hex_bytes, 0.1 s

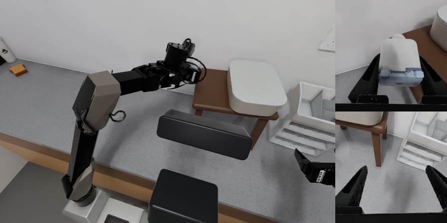R 414 418 187, 13 43 89, 99 -16 -7, 99. L 101 397 540, 55 34 76, 81 -1 -59, 54. Camera 733, 0 78 62, 100 0 0

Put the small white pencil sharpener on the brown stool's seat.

80080080080080080001281588587974B7FA842DDE
